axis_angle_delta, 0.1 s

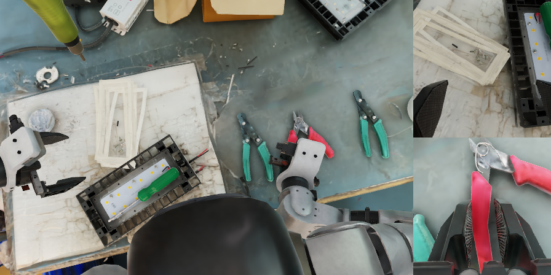R 170 -199 0, 72 -33 -61, -46 -89 -5, 17. L 229 214 93, 12 -73 -68, -96 -27 11, 82. Camera 93 0 663, 20 -5 -98, -23 -97 0

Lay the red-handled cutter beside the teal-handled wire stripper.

right position: -0.1 0.1 0.0; rotation: 0.77 -0.17 0.61 0.7; gripper: 0.0
left position: 0.0 0.0 0.0; rotation: -0.59 -0.55 -0.58 0.1; gripper: 8.2
